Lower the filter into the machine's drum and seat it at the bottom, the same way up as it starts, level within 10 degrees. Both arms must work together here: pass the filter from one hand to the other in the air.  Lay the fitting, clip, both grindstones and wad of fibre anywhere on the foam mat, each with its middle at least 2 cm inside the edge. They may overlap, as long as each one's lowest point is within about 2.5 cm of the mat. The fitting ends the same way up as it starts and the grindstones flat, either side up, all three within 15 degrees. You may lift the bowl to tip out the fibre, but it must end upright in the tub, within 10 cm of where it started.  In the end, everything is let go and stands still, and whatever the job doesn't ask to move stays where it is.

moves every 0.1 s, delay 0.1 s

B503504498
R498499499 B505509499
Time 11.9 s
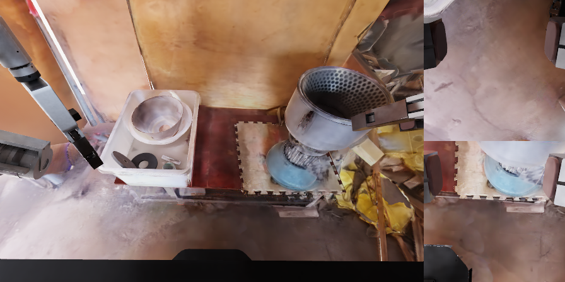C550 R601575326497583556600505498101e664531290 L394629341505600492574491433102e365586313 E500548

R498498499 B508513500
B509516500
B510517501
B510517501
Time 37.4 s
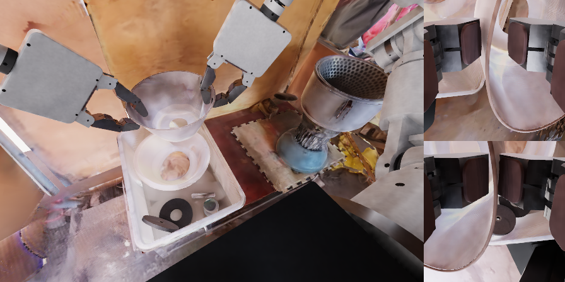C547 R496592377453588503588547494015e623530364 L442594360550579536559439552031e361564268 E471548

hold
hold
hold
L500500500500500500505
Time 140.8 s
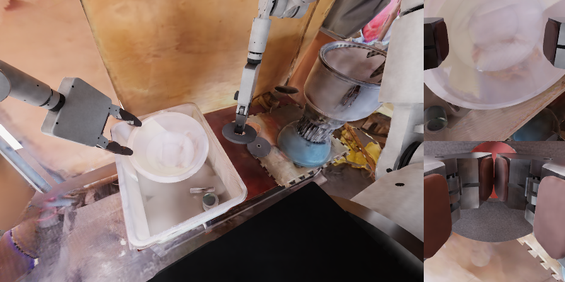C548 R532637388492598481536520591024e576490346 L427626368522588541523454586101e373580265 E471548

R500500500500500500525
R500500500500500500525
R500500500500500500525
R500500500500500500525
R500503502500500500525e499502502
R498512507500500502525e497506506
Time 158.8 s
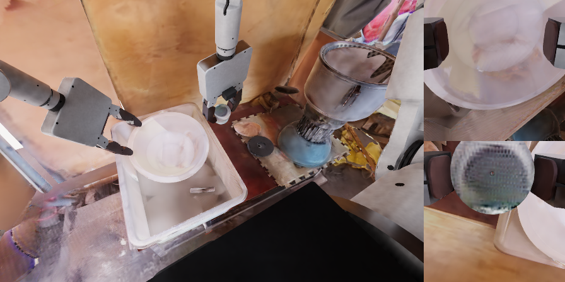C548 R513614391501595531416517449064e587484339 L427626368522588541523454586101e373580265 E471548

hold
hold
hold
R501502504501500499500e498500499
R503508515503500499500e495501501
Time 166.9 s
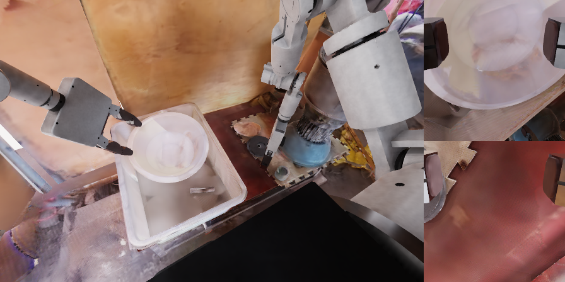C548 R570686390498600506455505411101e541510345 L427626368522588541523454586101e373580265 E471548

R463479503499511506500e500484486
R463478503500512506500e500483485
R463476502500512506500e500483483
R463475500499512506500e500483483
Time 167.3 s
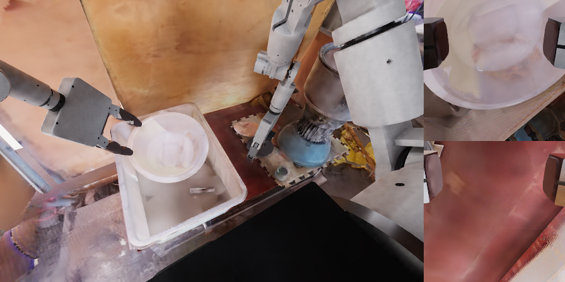C548 R554677392490599507438499421101e541503339 L427626368522588541523454586101e373580265 E471548

R463474499498513506500e501483482
R463472498498513506500e501483481
R464471497498513505500e501483480
R465470495497514505500e502484479
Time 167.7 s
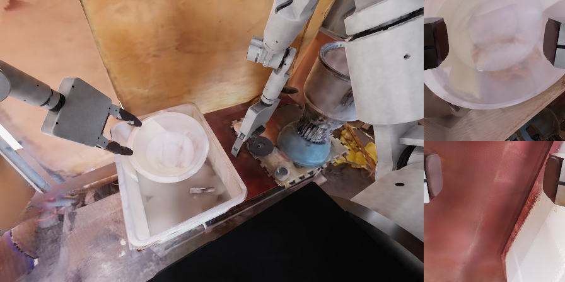C548 R538666391483598506424491436101e541496332 L427626368522588541523454586101e373580265 E471548

R466469494497514505500e502484479
R468469493497513504500e502485478
R469469491497513504500e503485477
R471469490496514504500e503486477
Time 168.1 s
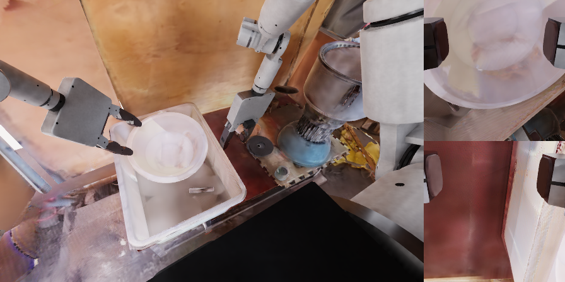C548 R525653388478597506412483455098e542489323 L427626368522588541523454586101e373580265 E471548

R473469488496514503500e503487476
R475469487496514503500e504487475
R477469486496514503500e504487475
R480470487497515502500e504488474
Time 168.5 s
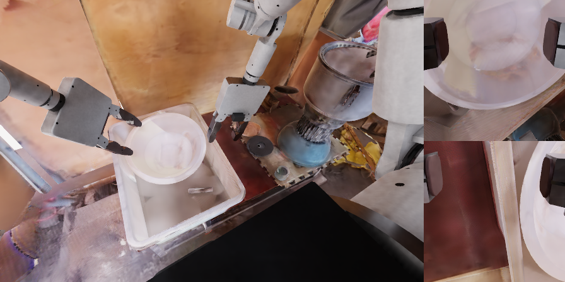C548 R513639382474596505406476478101e544483312 L427626368522588541523454586101e373580265 E471548

R482471485497515501500e504489473
R483472484496514501500e504491475
R485472484496514501500e504492475
R488473484497515500500e505492474
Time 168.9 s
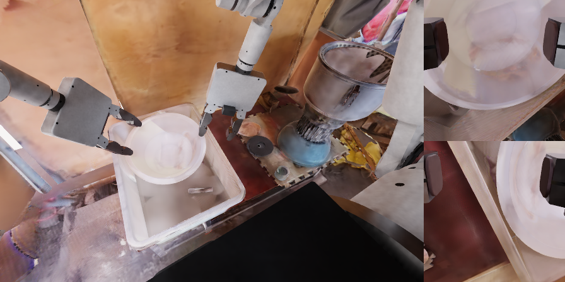C548 R505627375473596505404473503101e546479302 L427626368522588541523454586101e373580265 E471548

R490475484497515500500e505493474
R491476484497515500500e505494475
R493477484498515499500e505495475
R495478484498514499500e505496475
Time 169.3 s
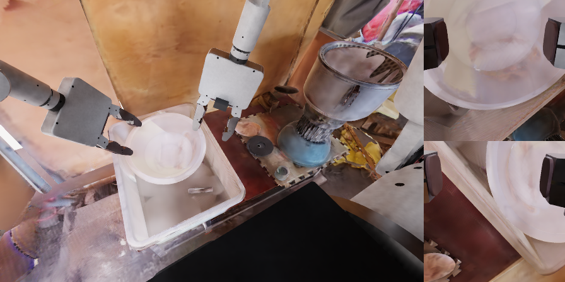C548 R501616368475597506407474528101e548476291 L427626368522588541523454586101e373580265 E471548

R497479485498514499500e505497476
R498480485498515499500e505498476
R499481486499515499500e505499476
R501483486500514499500e505499476
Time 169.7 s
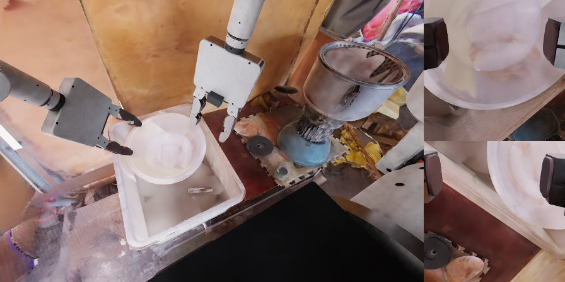C548 R500608362478597508416477549101e550475281 L427626368522588541523454586101e373580265 E471548

R501484486500514499500e505500478
R502485488500514499500e504501480
R503486489500514499500e504501481
R504487489500514499500e504502482
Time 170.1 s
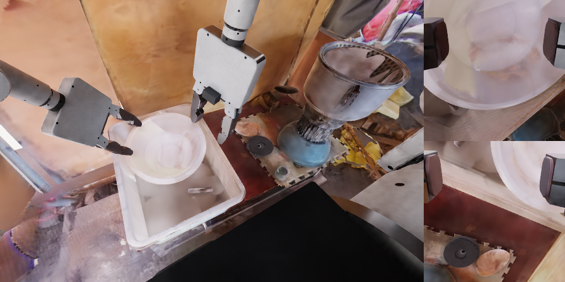C548 R501601356482598512429479567101e552475271 L427626368522588541523454586101e373580265 E471548

R504487490500512499500e503502482
R505488490501512499500e503503483
R505490491501512499500e504503483
R505491492501511499500e503503485
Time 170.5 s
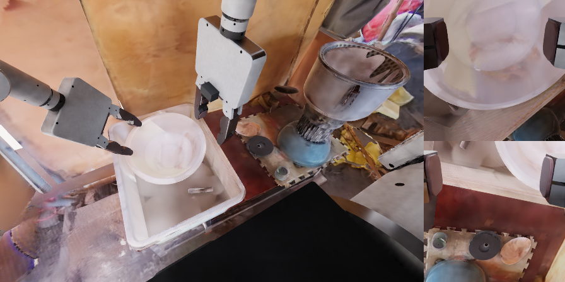C548 R502595352487598516444479580101e554476264 L427626368522588541523454586101e373580265 E471548

R505492493501510499500e503503486
R505492494502510500500e503503487
R505493494502509500500e503503488
R504492495501508499500e502502490
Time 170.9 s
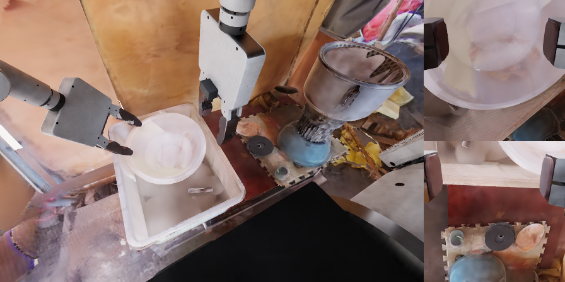C548 R504591349490597520457478587101e555477258 L427626368522588541523454586101e373580265 E471548

R504494496501507499500e501502493
R503496496501506500500e502502492
R503497497501505500500e501502493
R503497498501504500500e501502495
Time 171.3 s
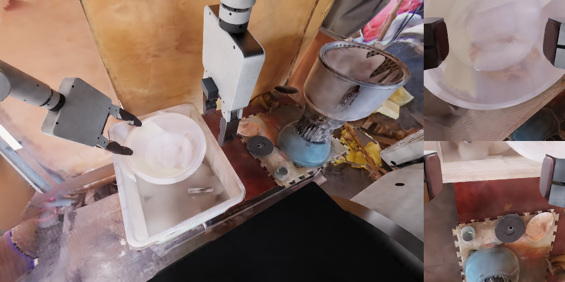C548 R506589347493597522466477591101e556478255 L427626368522588541523454586101e373580265 E471548

R502498498e501501496
Re500501498
Re500500500
hold
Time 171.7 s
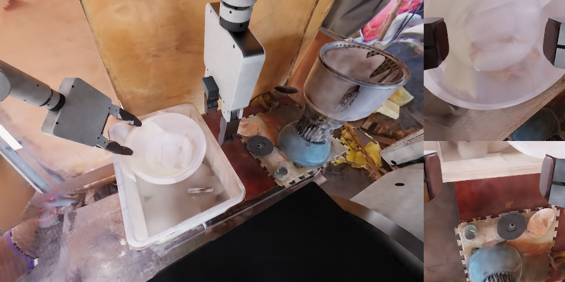C548 R507588347493597523469476592101e556478254 L427626368522588541523454586101e373580265 E471548

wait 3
R495500501500500501500e500499502
R480501506499497506500e502495510
R461502514499493511500e506490521
R447501521499491515500e509486532
R438498528499490519500e511485541
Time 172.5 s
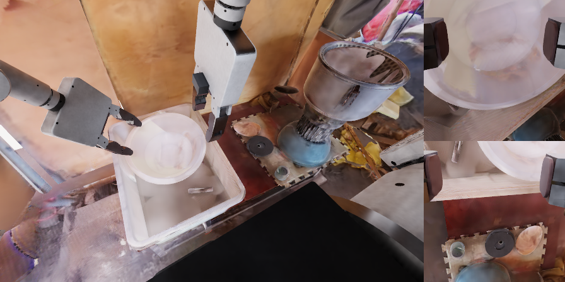C548 R494588352480596522465472589101e558475260 L427626368522588541523454586101e373580265 E471548

R437493539501492522500e512485549
R441491551502496522500e514488555
R452491562503500521500e514492560
R466494573505504520500e515496561
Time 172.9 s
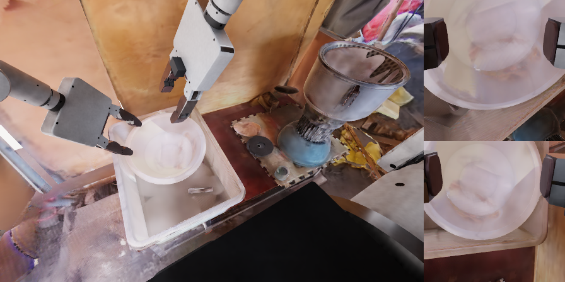C548 R467585371449583522467457584101e563470281 L427626368522588541523454586101e373580265 E471548

R484500580505508516500e515501560
R501507581505510512500e513505557
R514515575505511509500e512508550
R522520563503511505500e511509542
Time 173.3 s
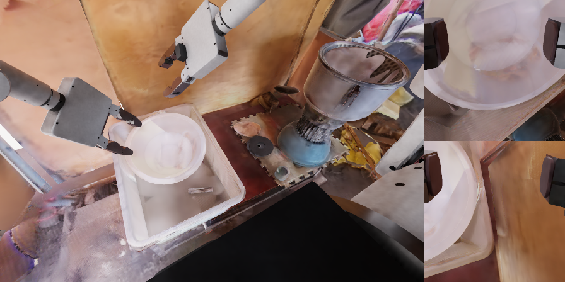C548 R462584406435567536488444582101e569470304 L427626368522588541523454586101e373580265 E471548

R522520547502509502500e509508531
R514512526501505501500e505505518
R506504509e502502506
R501501502
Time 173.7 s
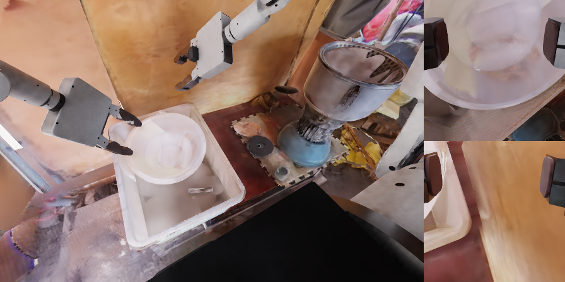C548 R469590423437563545499441581101e572473316 L427626368522588541523454586101e373580265 E471548

hold
hold
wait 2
R497500500e501500501
R490501500502500502500e500502504
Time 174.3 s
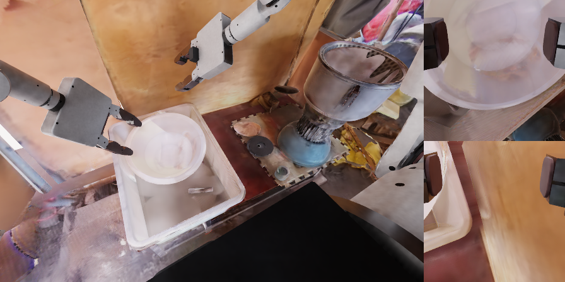C548 R470591423437564545499442581101e572473317 L427626368522588541523454586101e373580265 E471548

R481502499503501503500e498504506
R474503499502503504500e496506509
R470507497502503504500e494508513
R471513494502504503500e493510515
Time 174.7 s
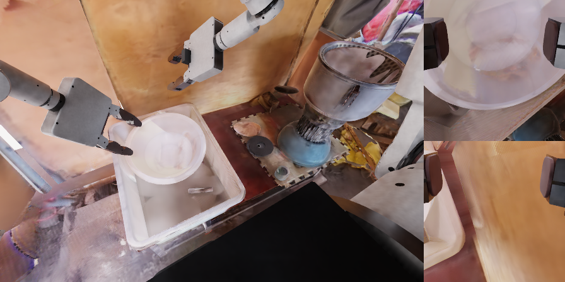C548 R461591424436558550504438578101e571475320 L427626368522588541523454586101e373580265 E471548

R476519491501506502500e493512517
R482529484499507500500e493513519
R491539477497508497500e493515521
R501548468493509495500e493516520
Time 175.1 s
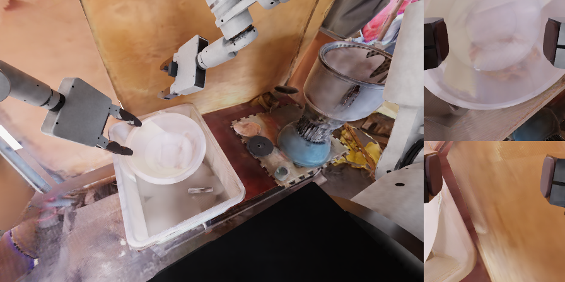C548 R452601420441557557513437577101e568480327 L427626368522588541523454586101e373580265 E471548

R511555458492508491500e493517520
R522560446490507488500e494518520
R530562434487505485500e495518520
R537559424486503483500e495518519
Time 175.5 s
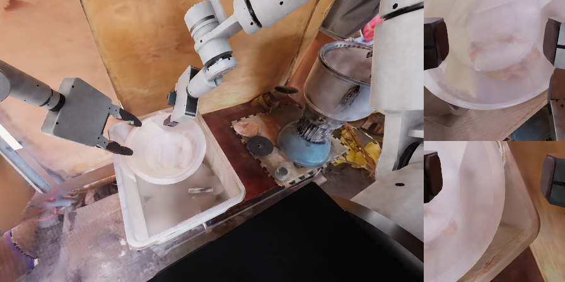C548 R460625401458572555513445583101e565487336 L427626368522588541523454586101e373580265 E471548

R544552417484501482500e496518517
R545542414484498483500e497517516
R545532417485497484500e497516514
R541522425486496485500e496515512
